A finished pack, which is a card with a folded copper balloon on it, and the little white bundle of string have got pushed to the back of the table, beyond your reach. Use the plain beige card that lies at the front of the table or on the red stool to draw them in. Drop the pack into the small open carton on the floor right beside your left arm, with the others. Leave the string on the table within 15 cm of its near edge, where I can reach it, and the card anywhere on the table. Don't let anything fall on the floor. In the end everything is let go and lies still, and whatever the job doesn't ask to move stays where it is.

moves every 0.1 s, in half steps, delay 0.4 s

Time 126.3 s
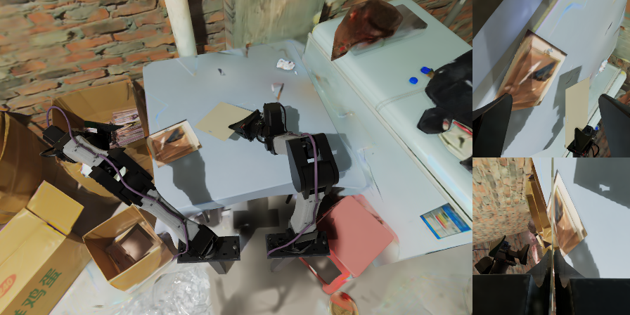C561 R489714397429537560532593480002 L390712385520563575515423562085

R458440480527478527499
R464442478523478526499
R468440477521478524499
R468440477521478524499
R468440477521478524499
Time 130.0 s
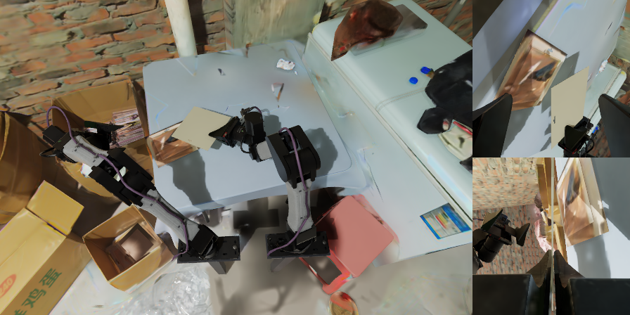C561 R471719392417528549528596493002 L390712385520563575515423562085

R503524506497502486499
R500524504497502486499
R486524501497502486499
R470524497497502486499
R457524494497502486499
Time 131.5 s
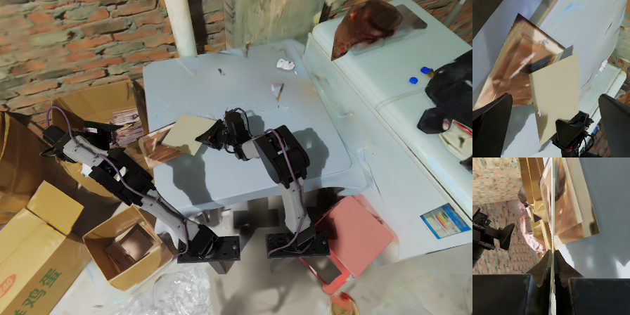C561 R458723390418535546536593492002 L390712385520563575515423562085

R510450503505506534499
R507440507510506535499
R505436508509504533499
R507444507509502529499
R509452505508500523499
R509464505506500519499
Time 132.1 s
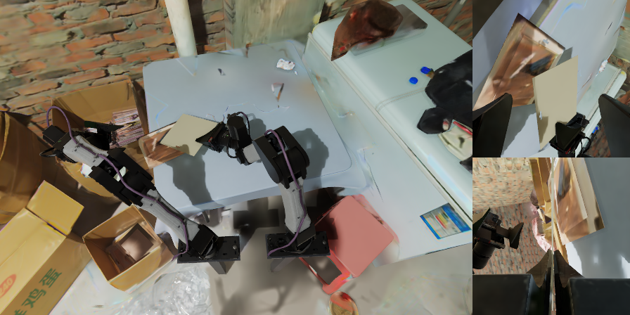C561 R459722388417529548527596489002 L390712385520564575515423562085

R509470507506500516499
R509478505505498512499
R511482505505498508499
R511486505505500506499
R511490505
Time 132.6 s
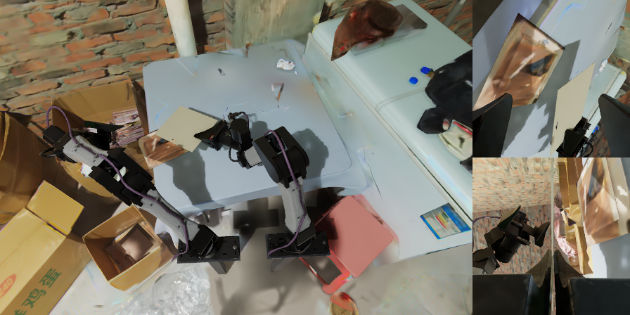C561 R458714388415515551513599492002 L390712385520564575515423562085

R509492505
R509492505
R509494505
R504496504
hold
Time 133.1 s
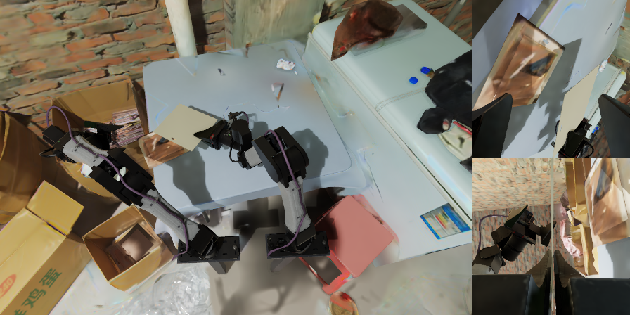C561 R459713388415512551509599493002 L390712385520564575515423562085

hold
hold
hold
hold
R507498505500502500499 L501506494
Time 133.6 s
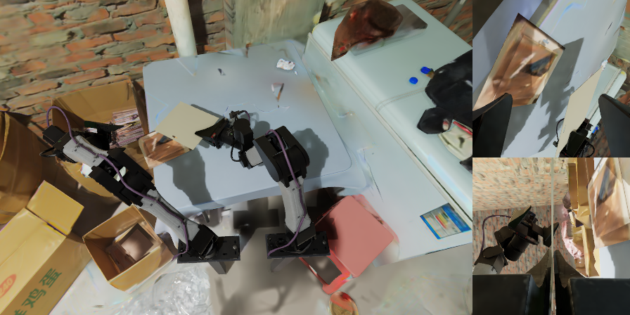C561 R460712389415510551508600494002 L390712385520564575515423562085

R511494511500506500499 L505512487502502498500
R531486531500514500499 L513536467508504497500
R547480547500522500499 L517550450516508496500
R576472577500532500499 L520572444530512499490
R596464597502540502499 L517578450545518503491
R615460619502546502499 L516574480553522507487
R622454634504550502499 L513570509559524506492
R625452642504548502499 L513564531555524502490
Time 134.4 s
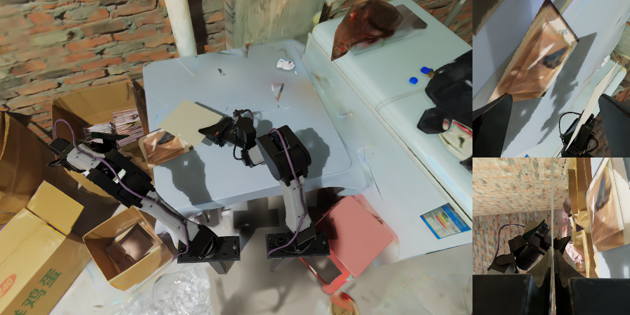C561 R464712393417510555508599494002 L394722378526563573508423564083

R625464644504546500499 L524560538546522497494
R627486642498546498499 L526534542536516498494
R627508638494544499499 L525512548530514501500
R628516636492544499499 L528506555522510500500
R630512635492544501499 L530512559516506496500
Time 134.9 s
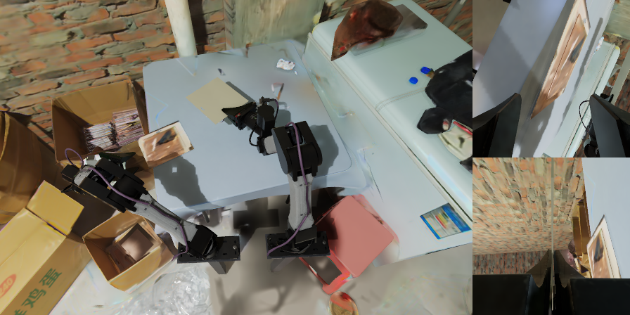C561 R488706415434506575504600496002 L396736374533544583509411544066

R633510637494544501499 L532516553509504493500
R633510637494544501499 L525514548507502493500
R630514633494546501499 L516510539508502495495
R630522627492546501499 L511512529506502497495
R620524614490544503499 L510514521
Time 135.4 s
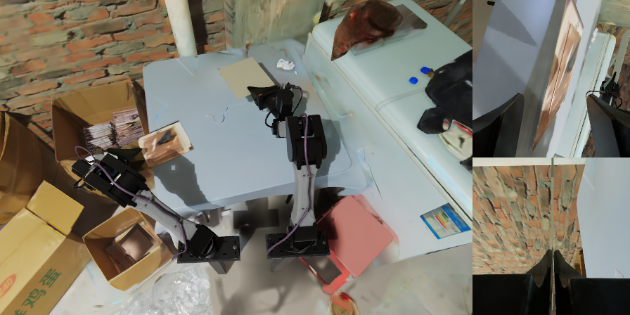C561 R513706442455504589503600497002 L401738382537535586514406533062

R613526605490542503499 L512518517
R593524585490538503499 L511520511
R580522570490534501499 L511520507
R562520554490530501499 L511522505
R551514543490526501499 L511522505
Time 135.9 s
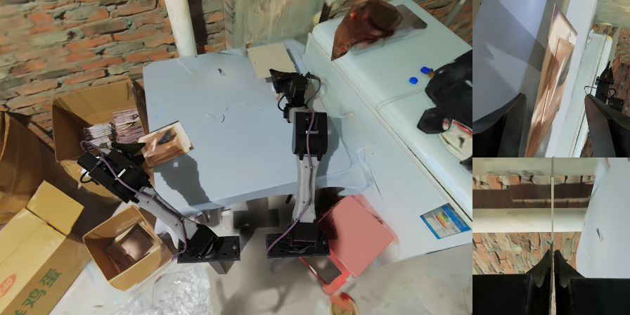C561 R537708467478502598502600499002 L403737388538533587513406530058

R541512532492522501499 L511522505
R537508524492518501499 L510522503
R532506521494516501499 L508518501
R530506517494514501499 L506510499
R530504517494514501499
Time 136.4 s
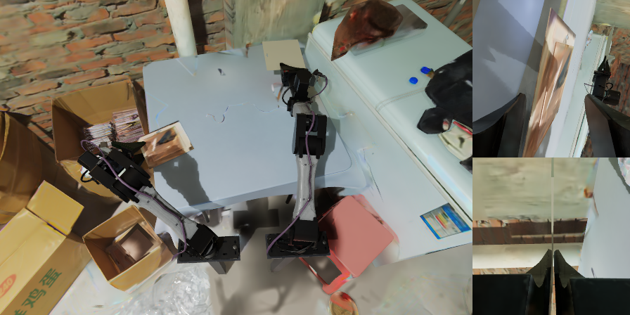C561 R548711478492503600501600497002 L403737389537533587513405530058

R528504515494514501499 L502496500
R526500513496512500499 L502496500
R521500512496512500499 L502496500
R519498510496510500499
R519500508496510500499
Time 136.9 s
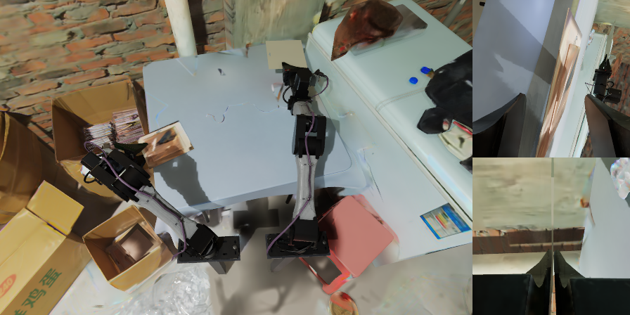C561 R550713480496504600501600496002 L404740389538533586512405530058

R519498508496510500499
R515498507498508500499
R511500505498506500499
R506504501
R502506500
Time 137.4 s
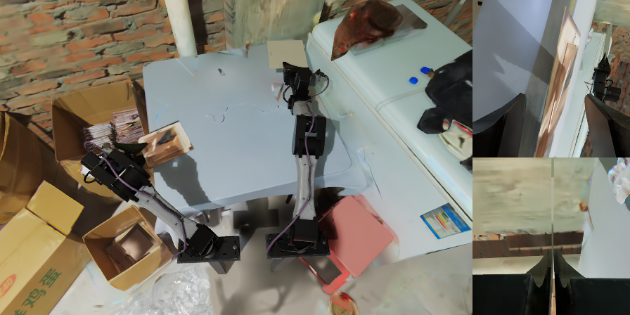C561 R551713481498505600500600495002 L404740389539532586512405529058

hold
hold
hold
R498510500496500500499 L500500500500500498460
R498520502492500501499 L500500500500500500460
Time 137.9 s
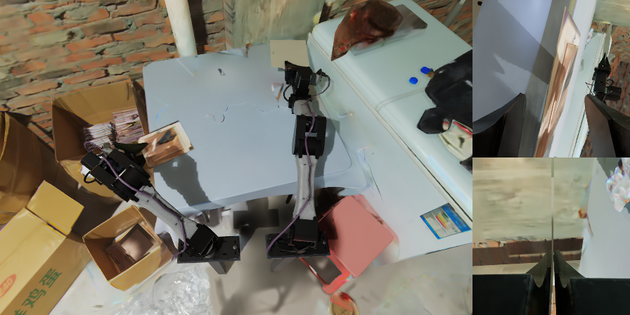C561 R553713482502506600500600494002 L404740389539532586512405529058

R498544504482500500499 L500498500500500500460
R499564506472498501499 L500500500500498500481
R499576506466498501499 L496506500496496502484
R498584504462498500499 L494512501494496505486
R498572500468498499499 L494514499492496505486
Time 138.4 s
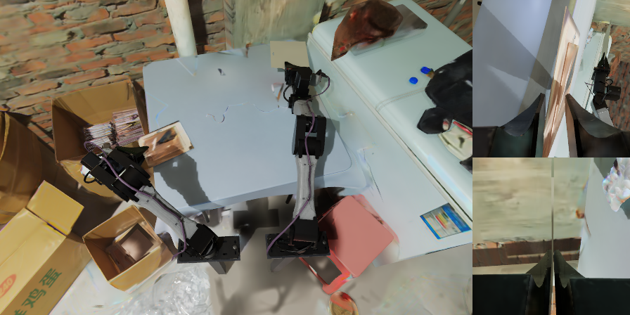C561 R553715482502508600500600492002 L404739389539531587512405529018

R498558498474498499499 L494512499492496505486
R498538496482498498499 L492502499494496505490
R498518496490498499499 L492492499494496505490
R497512492492498499499 L488466499494496505490
R497512490492498497499 L484442498494496505490
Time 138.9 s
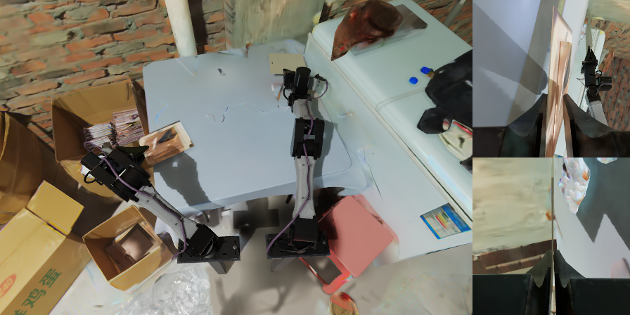C561 R553727483501525597498597475002 L405738390541528587510404526015

R496512482492498497499 L482420498497496506490
R495512474490498497499 L476404498499498508490
R496508458488498497499 L476404500503498510490
R495504446484498498499 L476410500505500510488
R495502434482498498499 L482424500505500510490
